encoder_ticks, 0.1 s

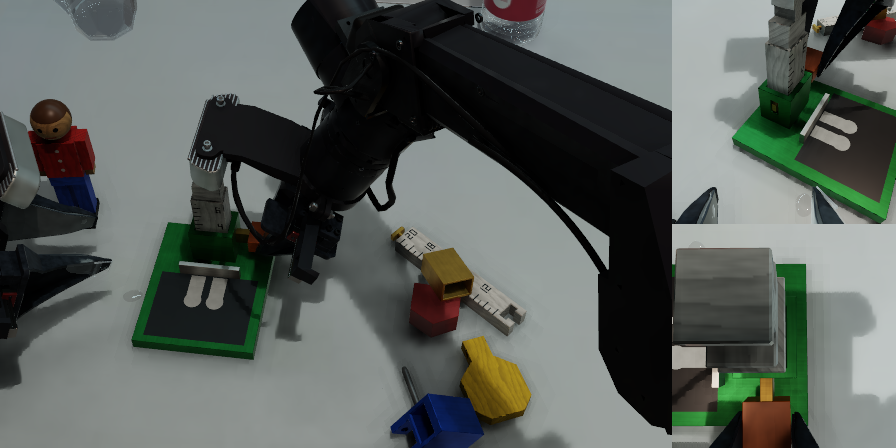R joints 34 142 124 -50 -23 -50, 434 57 36, 3 51 -86, 100 -6 0, 22. L joints 6 111 50 10 59 48, 400 200 55, 41 -81 -41, -89 -45 1, 44. Camera -31 -29 623, 63 5 -77, 7 -100 0
2431,3667,3455,1475,1791,1481,22,2118,3305,2617,2165,2715,2590,44

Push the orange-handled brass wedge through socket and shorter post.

2437,3681,3481,1466,1791,1488,0,2118,3305,2617,2165,2715,2590,45
